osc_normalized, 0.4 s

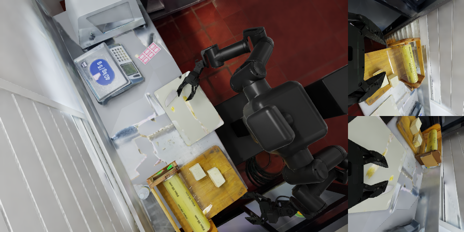R 221 -370 96, 71 42 -57, 50 -87 -2, 51. L 259 333 253, 77 -23 -60, -26 -96 3, 95. Camera 431 -94 1454, -8 -14 -99, -89 46 0

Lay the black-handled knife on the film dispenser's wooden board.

[-0.282, -0.452, -0.169, -0.130, 0.204, -0.140, -0.06, 0.000, 0.000, 0.000, 0.000, 0.000, 0.000, -1.00]
